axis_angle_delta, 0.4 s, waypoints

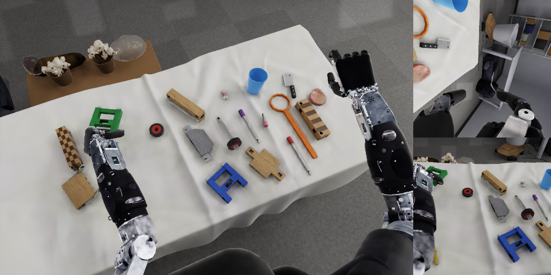R 442 -501 230, 83 -30 -47, 50 5 86, 42, tips 28 8 145, 17 72 142, 2 26 75, -14 30 76, -32 34 79. L 586 103 44, 51 -41 -76, 51 85 -12, 16, tips -16 28 139, -5 68 135, 6 33 70, 22 35 69, 39 39 69. Camera 125 -7 764, 41 -18 -89, -39 -92 1

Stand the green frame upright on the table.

right position: 0.0 0.0 0.0; rotation: -0.22 -0.97 -0.10 0.1; gripper: 4.0; thumb: 0.0 -0.1 0.0; index: 0.0 0.0 0.0
left position: -4.1 -0.6 1.5; rotation: -0.51 -0.73 -0.46 25.0; gripper: 0.0; thumb: 0.0 0.0 0.0
